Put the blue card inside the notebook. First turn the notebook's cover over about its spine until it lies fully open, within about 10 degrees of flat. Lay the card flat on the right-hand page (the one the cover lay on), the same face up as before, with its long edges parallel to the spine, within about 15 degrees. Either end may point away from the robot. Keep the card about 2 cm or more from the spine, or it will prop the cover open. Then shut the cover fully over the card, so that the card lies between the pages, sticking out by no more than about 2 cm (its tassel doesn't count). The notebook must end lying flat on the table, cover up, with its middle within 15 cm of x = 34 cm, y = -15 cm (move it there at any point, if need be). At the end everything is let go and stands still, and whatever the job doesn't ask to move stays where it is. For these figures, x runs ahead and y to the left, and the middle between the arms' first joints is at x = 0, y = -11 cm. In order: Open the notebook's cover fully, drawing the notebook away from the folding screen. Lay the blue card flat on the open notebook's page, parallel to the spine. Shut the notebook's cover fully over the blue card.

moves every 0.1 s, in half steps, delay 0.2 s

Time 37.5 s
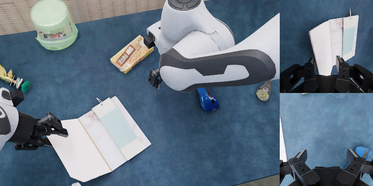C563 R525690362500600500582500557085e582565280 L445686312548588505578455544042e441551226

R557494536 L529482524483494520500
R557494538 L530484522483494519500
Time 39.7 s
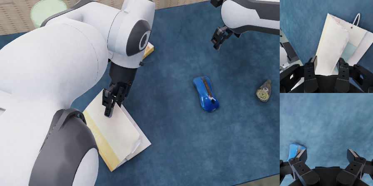C563 R571686393500600499582501558085e596575286 L480695335472576441539565565042e462587275

L529542524494496507500
L525526523
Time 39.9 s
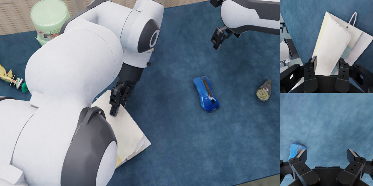C563 R571686393500600499582501558085e596575286 L484700337469571437533571563042e466598280

L524516520
L526504519
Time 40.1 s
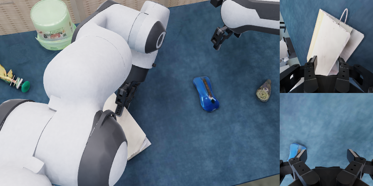C563 R571686393500600499582501558085e596575286 L486704339468570436531571563042e468605282

L527500515
L525488514
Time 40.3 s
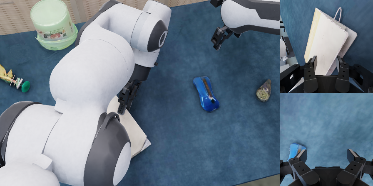C563 R571686393500600499582501558085e596575286 L488705341469570436531571563042e469609283

L523480516
L519458513
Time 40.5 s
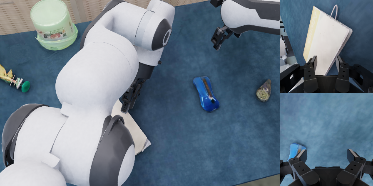C563 R571686393500600499582501558085e596575286 L490704342468570436531571563042e470613283

L517446508
L509456504
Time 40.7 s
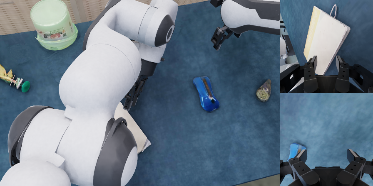C563 R571686393500600499582501558085e596575286 L492701344469570436531571563042e471614283

L504466501500500498540
L499474498500500498540
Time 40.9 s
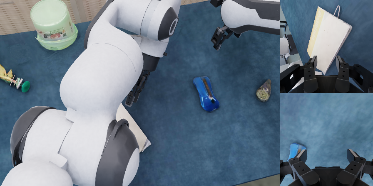C563 R571686393500600499582501558085e596575286 L493695345468570436531571563042e472614283

L501470496500500498540
L500472498500500498532
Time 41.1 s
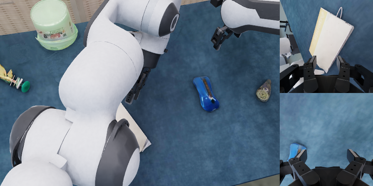C563 R571686393500600499582501558085e596575286 L493693344468570436531571563053e472612283

L500482498499500498524
L500490498499500498515
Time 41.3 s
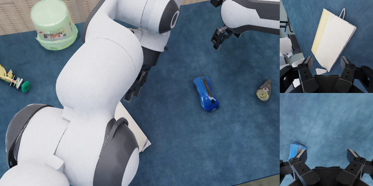C563 R571686393500600499582501558085e596575286 L493689344468571437531571563070e472610282

L502486499499500498507
L500482498
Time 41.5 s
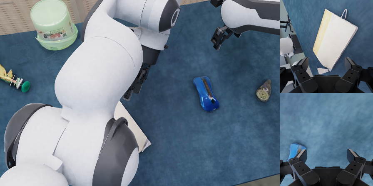C563 R571686393500600499582501558085e596575286 L493688344468570436531571563085e471610282

L500482498
L502488499
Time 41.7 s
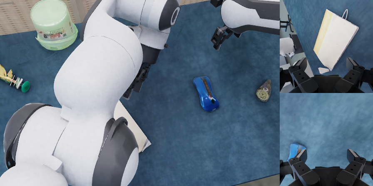C563 R571686393500600499582501558085e596575286 L493687344468570436531571563085e471609282

L502496499
hold
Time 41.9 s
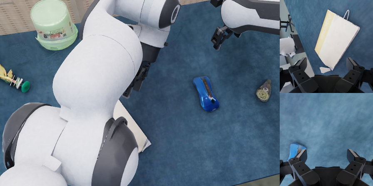C563 R571685393500600499582501558085e596575286 L493685344468570436531571563085e471608282

hold
hold
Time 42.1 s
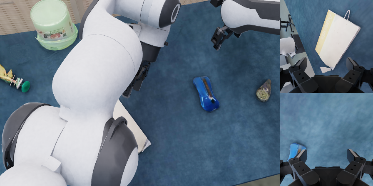C563 R571685393500600499582501558085e596575286 L493685344469570436531571563085e471608282

hold
hold
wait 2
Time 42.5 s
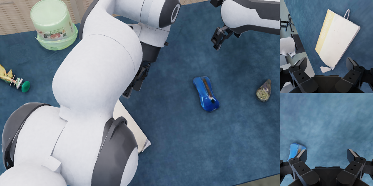C563 R571685393500600499582501558085e596575286 L493685344469570436532571563085e471608282

hold
hold
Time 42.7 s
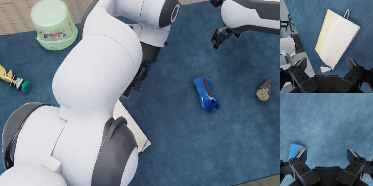C563 R571685393500600499582501558085e596575286 L493685344469570436532571563085e471608282

hold
hold
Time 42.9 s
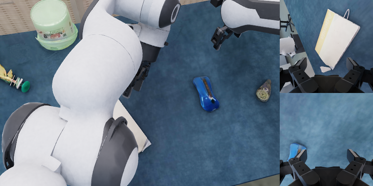C563 R571685393500600499582501558085e596575286 L493685344469570436532571563085e471608282

hold
hold
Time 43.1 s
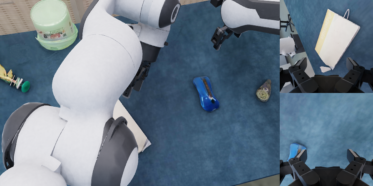C563 R571685393500600499582501558085e596575286 L493685344469570436532571563085e471608282

hold
hold
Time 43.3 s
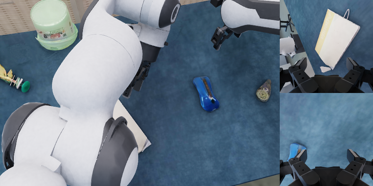C563 R571685393500600499582501558085e596575286 L493685344469570436532571563085e471608282

hold
hold
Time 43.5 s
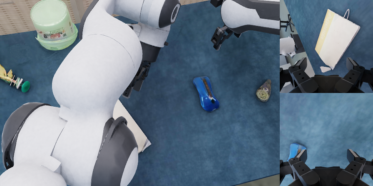C563 R571685393500600499582501558085e596575286 L493685344469570436532571563085e471608282

done
